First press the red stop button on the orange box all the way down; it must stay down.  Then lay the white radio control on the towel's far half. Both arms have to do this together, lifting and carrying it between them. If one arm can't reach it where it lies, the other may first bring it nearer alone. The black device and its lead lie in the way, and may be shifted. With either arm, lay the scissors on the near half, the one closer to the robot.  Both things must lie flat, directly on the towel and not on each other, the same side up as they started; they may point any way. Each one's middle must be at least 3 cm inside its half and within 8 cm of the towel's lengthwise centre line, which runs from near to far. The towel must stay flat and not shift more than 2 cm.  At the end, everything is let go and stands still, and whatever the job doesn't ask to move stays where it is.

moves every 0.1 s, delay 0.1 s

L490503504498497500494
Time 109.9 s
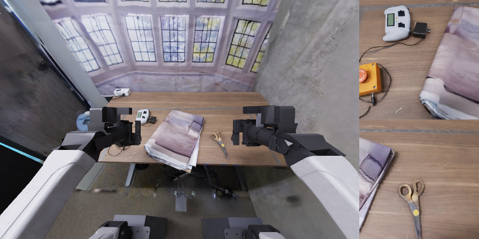C548 R565607316502569572600498500073 L441610318502572570600500497074

L481506508496494499494
L470510514493491499490
L463518517489489498494
L471522511488492498500
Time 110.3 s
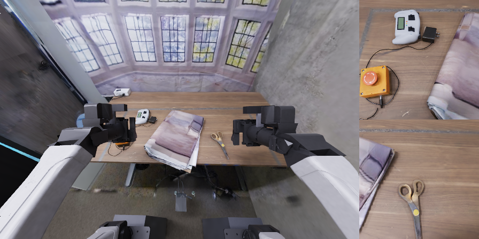C548 R565607316502569572600498500073 L432608323496572569600500506055

L472525508486492497495
L472524506485492496488
L469523508485491496500
L470525506485491496494
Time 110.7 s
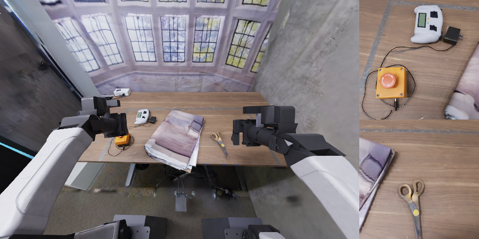C548 R565607316502569572600498500073 L421611330489576564599500517051

L476526501485492495490
L480525498485493495500
L484523497487494496500
L490521494488495496500
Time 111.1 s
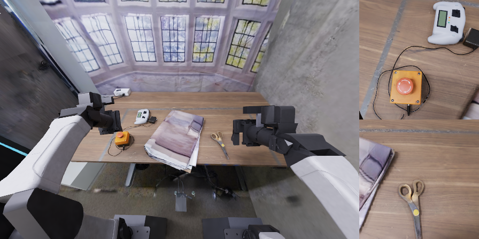C548 R565607316502569572600498500073 L413614334486581557597500524041

L493520493489496496495
L493519493489496496495
L492519494489495496500
L492520494489495496500
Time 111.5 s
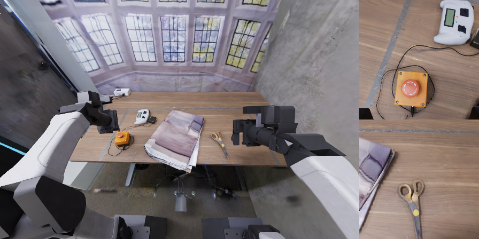C548 R565607316502569572600498500073 L411615335485582555596500527036

L493521493489496496500
L493521492490496497500
L494520492490496497500
L496518492491497497500
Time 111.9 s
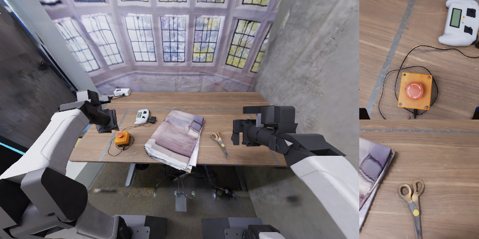C548 R565607316502569572600498500073 L408616336485584552596499529036

L498517492491497497500
L498517491491497497500
L499517490491497497500
L499518490492498498500
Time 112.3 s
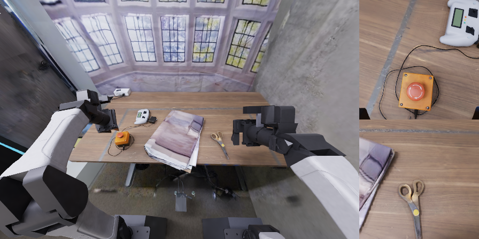C548 R565607316502569572600498500073 L408616336485584551596499530036

L499516491493498498500
L499511493495499499500
L500508495496499499500
L500505496
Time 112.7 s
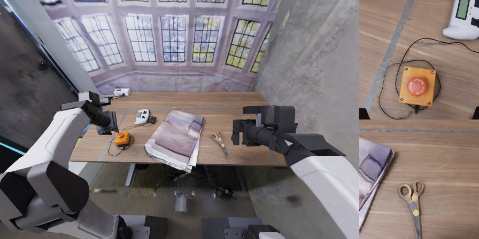C548 R565607316502569572600498500073 L408619334486587547595499531036

L500503498
hold
hold
hold
L496507509500500500464
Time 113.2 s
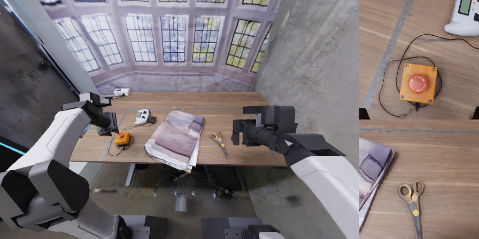C548 R565607316502569572600498500073 L408620334486588545595499531029

L492514517500500500464
L488521526501499501478
L485521534503499501500
L486512535507500502500
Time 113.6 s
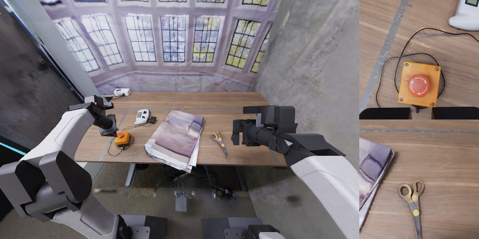C548 R565607316502569572600498500073 L406631336488592538595499532000

L487504533509500503500
L490500527510500503500
L492500524509500503500
L493504520508500503500
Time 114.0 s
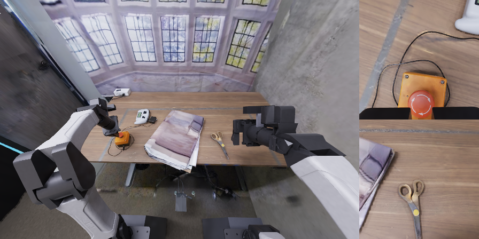C548 R565607316502569572600498500073 L404633340487591540595499533000

L495510516506500502500
L496510512505500502500
L497512509503500501500
L498511509503500501500
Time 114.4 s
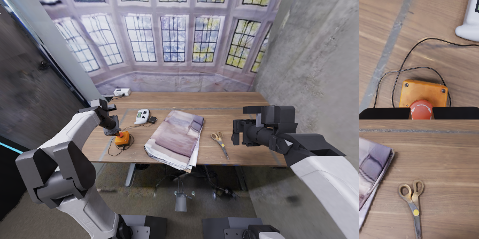C548 R565607316502569572600498500073 L404636342486590542595499533000

L498510509503501501500
L498512508
L499514506501501500500
L499515505
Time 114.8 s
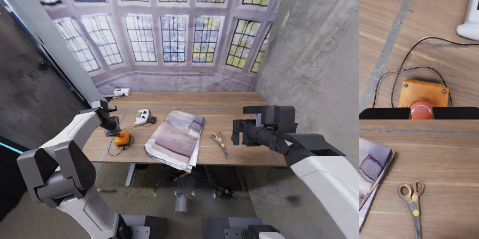C548 R565607316502569572600498500073 L404637342486590542594499533000

L499515504500501500500
L499514504
L499514505
L499514504
L499514504
L499514504
L500514504
L500514504
L499514504
L499514504
L499514504
L499514504
L500514504
L499514504
L499502505503501501500
L499489506506501502500
L498473507510501503500
L498458508514501505500
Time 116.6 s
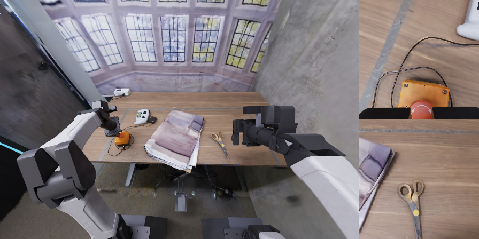C548 R565607316502569572600498500073 L404637342486589543594499533000

L498443509517501506500
L498429510521501507500
L503427516524502508500
L507431522525503508500
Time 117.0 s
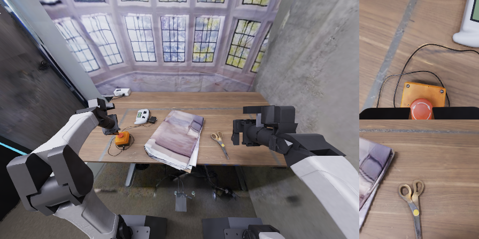C548 R565607316502569572600498500073 L403628343483584551594499533000

L517449532526506507500
L526465538525508506500
L525476531520508505500
L525478533520508505500
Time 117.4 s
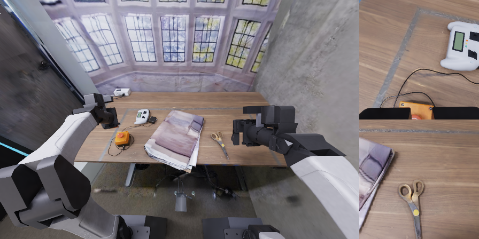C548 R565607316502569572600498500073 L408623350483574565596499527000

L524475536523508505500
L526478539525509505514
L528480540526509505506
L528485540524509505514
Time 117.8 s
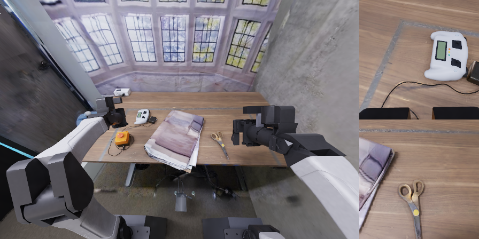C548 R565607316502569572600498500073 L415627357485565574598499521011

L526489541522507504500
L520488535518506503510
L517499531515505503509
L515507525512504502513
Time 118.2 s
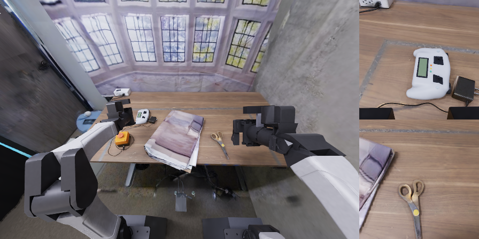C548 R565607316502569572600498500073 L421628366488554584599499515020

L515509522511503502506
L514506520510503502500
L513500518510503502509
L511495517510502502509
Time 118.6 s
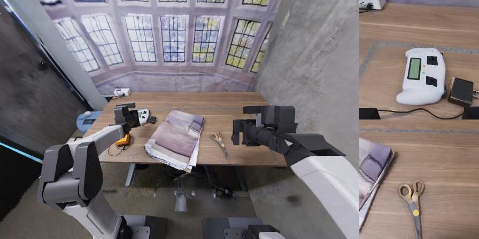C548 R565607316502569572600498500073 L425636370490550586599499512034

L509493515509502502505
L509494513508502502500
L509496512507502501500
L509498510506502501500
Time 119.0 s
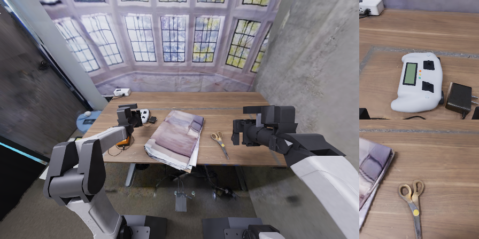C548 R565607316502569572600498500073 L426637372490546588599499512036

L509499510505502501500
L509498509505502501500
L508495508505502501500
L508493506504502501500
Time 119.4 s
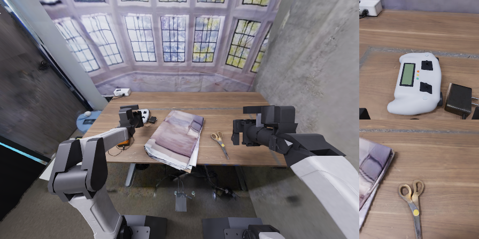C548 R565607316502569572600498500073 L426640373490545589599499511036

L507491505504502501500
L507491505504502501500
L507491505504502501500
L507492505503502501500
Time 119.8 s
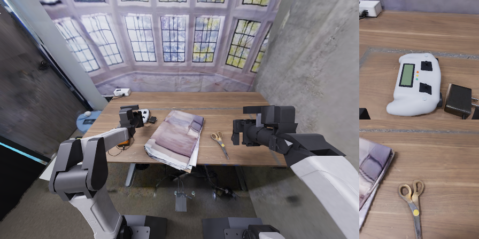C548 R565607316502569572600498500073 L427639374491544589599499511036

L506493504503502501500
L503494502
L501495502
L499497500
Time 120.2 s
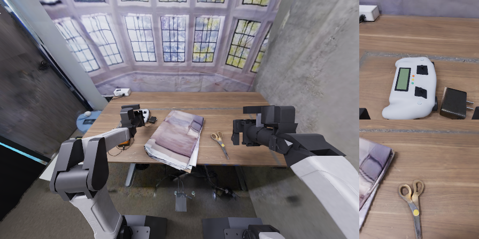C548 R565607316502569572600498500073 L428638375492542590600499510036

hold
hold
hold
hold
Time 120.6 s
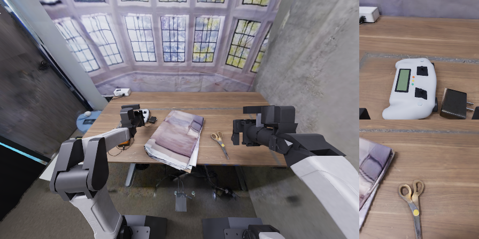C548 R565607316502569572600498500073 L428638375492542590600500509036

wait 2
L499499513
L498500526
L497501540
L496504546
L497508534497501500500
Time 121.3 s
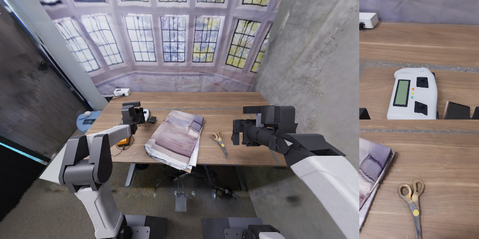C548 R565607316502569572600498500073 L427637385491538592600500509036

L498514526495501499500
L499518520494501499500
L500518516495501499500
L500522510495501499500
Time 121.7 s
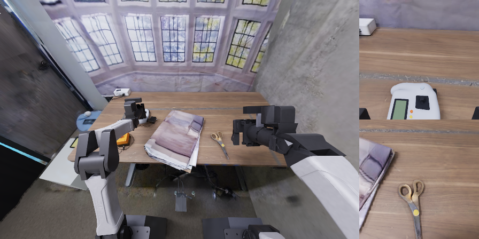C548 R565607316502569572600498500073 L427638393491538592600500509036

L501523505495501499500
L501520505496501499500
L501517505497501499500
L501513506
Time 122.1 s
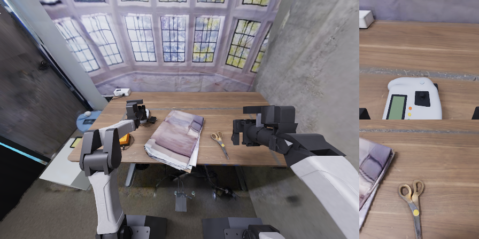C548 R565607316502569572600498500073 L427645393492542591600500509036

L501511506
L501511507
L501511507
L501508507
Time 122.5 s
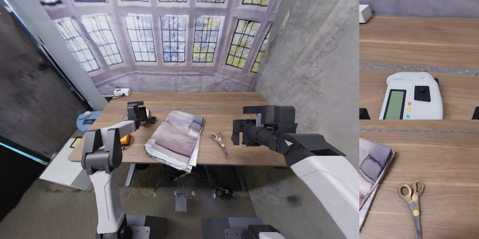C548 R565607316502569572600498500073 L427646393492542590600500509036

L501508506
L501508505
L501508505
L502508505
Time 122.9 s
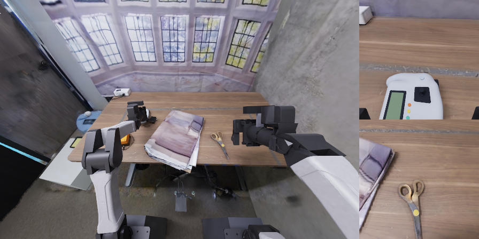C548 R565607316502569572600498500073 L426646394492541591600500509036

L502508504
L502508502
L502508499
L502508498
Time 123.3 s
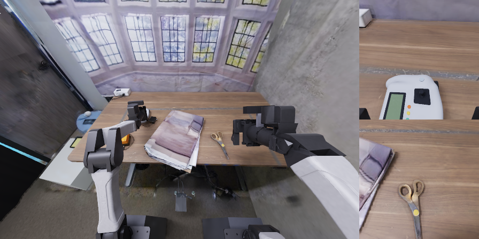C548 R565607316502569572600498500073 L426646396492540591600500509036

L502508497
L502508497
L502508497
L501507497
L501507497
L502507497
L502507497
L501507497
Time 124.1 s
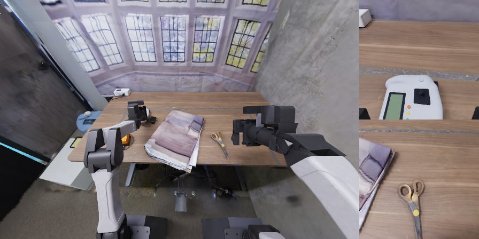C548 R565607316502569572600498500073 L426646396492540591600500508036

L500507497
L500507497
L501507497
L501507497
L500507497
L500502497
L500497497
L500498497
L500498497
L500498497498499500464
L500498497498499500464
L500498498499499500479
